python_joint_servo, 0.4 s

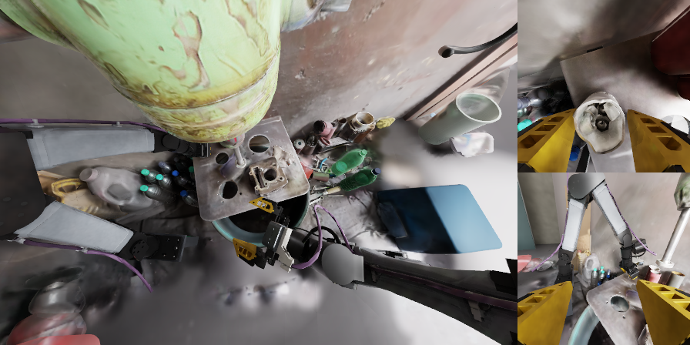R joints 82 94 20 78 11 -8, 87 31 195, 33 94 9, 93 -34 12, 81. L joints -15 104 55 -19 -7 -16, 371 282 16, 39 3 -92, 4 -100 -1, 61. Camera 69 -11 551, 37 5 -93, 7 -100 -3
right.servo_j([1.430, 1.634, 0.354, 1.366, 0.199, -0.137])
right.gripper.move(0.081)
left.servo_j([-0.267, 1.821, 0.959, -0.329, -0.128, -0.281])
left.gripper.move(0.061)

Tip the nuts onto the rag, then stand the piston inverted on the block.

right.servo_j([1.430, 1.634, 0.354, 1.363, 0.199, -0.137])
right.gripper.move(0.082)
left.servo_j([-0.260, 1.819, 0.982, -0.334, -0.128, -0.284])
left.gripper.move(0.030)
